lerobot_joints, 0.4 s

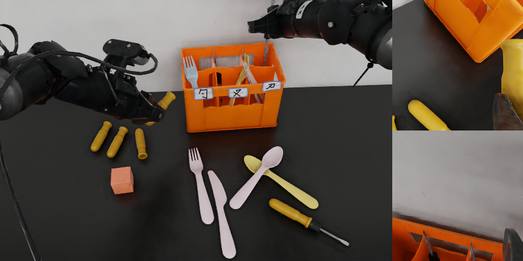R joints 20 125 -113 3 21 0, 606 -92 200, 81 31 -50, 32 -95 -6, 11. L joints -9 107 -80 -44 41 50, 451 127 121, 39 -51 -77, -62 -76 20, 17. Camera 22 38 557, 66 2 -75, -1 -100 -4
{"right_j1.pos": 20.0, "right_j2.pos": 124.8, "right_j3.pos": -112.7, "right_j4.pos": 2.6, "right_j5.pos": 20.5, "right_j6.pos": 0.4, "right_grip.pos": 11, "left_j1.pos": -8.6, "left_j2.pos": 106.9, "left_j3.pos": -79.5, "left_j4.pos": -43.5, "left_j5.pos": 41.3, "left_j6.pos": 49.9, "left_grip.pos": 17}

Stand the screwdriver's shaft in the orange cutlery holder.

{"right_j1.pos": 20.6, "right_j2.pos": 127.7, "right_j3.pos": -113.8, "right_j4.pos": 0.1, "right_j5.pos": 20.9, "right_j6.pos": -0.2, "right_grip.pos": 0, "left_j1.pos": -9.4, "left_j2.pos": 119.7, "left_j3.pos": -95.7, "left_j4.pos": -22.7, "left_j5.pos": 38.1, "left_j6.pos": 24.3, "left_grip.pos": 0}
